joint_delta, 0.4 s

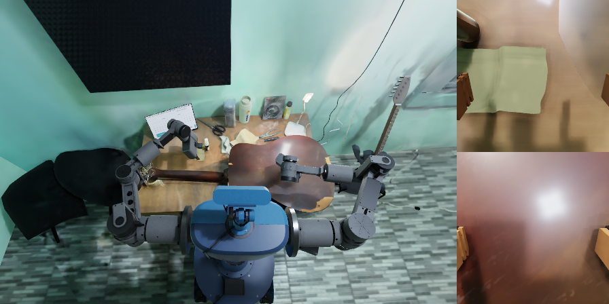R joints -5 61 -112 -113 -100 -60, 366 -271 155, 28 -22 -94, -62 -79 0, 68. L joints 5 72 -56 -100 75 51, 493 220 85, 2 -30 -96, -100 -6 0, 68. Camera -173 29 1311, 48 1 -88, 2 -100 0

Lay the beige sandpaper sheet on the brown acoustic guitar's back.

L571514537528454562500
